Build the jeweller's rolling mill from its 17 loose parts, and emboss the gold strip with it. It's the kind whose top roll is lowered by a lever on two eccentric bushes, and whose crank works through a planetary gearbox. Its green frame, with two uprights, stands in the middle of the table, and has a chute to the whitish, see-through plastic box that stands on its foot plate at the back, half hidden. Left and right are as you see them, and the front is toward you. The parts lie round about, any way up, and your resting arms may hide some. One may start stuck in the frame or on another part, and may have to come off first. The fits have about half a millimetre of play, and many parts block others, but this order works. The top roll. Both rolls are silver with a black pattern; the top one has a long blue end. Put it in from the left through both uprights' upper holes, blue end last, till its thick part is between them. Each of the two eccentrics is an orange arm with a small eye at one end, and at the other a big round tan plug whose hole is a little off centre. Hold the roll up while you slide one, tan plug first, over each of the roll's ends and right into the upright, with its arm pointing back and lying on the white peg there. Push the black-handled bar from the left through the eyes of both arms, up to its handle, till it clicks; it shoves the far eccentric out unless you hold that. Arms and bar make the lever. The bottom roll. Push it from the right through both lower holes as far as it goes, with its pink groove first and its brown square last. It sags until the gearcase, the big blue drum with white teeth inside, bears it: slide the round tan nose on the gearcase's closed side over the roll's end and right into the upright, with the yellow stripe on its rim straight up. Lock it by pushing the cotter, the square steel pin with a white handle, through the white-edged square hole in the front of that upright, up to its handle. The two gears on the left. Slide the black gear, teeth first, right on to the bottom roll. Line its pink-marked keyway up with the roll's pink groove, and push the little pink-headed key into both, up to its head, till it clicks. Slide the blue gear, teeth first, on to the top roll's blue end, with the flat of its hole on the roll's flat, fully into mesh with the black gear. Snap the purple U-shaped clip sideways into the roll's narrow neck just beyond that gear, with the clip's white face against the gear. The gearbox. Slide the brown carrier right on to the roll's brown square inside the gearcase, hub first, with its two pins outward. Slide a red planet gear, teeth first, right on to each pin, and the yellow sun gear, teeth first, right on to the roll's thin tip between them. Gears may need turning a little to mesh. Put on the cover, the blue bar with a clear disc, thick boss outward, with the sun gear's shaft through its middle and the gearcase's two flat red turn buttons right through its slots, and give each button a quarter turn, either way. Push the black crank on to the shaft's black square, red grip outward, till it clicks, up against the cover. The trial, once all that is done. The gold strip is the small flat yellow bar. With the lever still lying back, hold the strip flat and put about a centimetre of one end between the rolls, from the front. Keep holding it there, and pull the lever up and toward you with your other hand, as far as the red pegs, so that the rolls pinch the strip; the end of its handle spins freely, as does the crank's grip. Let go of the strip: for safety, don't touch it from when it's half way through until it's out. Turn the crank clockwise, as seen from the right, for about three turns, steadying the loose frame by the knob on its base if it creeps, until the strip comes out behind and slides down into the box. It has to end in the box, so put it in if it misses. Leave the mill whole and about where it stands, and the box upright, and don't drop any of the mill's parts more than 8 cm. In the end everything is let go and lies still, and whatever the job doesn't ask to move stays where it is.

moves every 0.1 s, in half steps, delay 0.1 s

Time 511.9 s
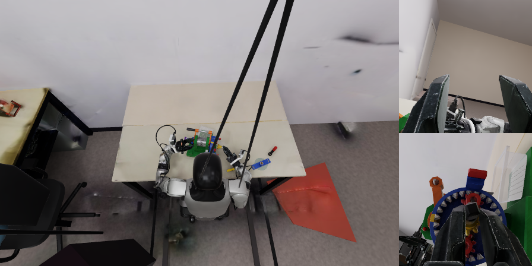C562 R531756363444488582503598517011e552756285 L490721354586449504491477403042e444747308

R487502502
R486502502
R485504504
R487504504
